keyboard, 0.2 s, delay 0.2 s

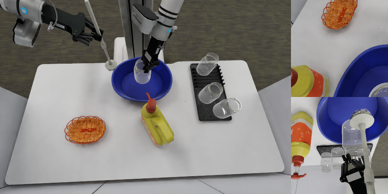R -139 321 329, 89 46 -4, 5 0 100, 16. L 11 462 296, -29 89 -37, -45 21 87, 6. Camera 650, 2 93 36, 100 -2 0

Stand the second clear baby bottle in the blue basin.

R> x16 L> a1 f12 x6
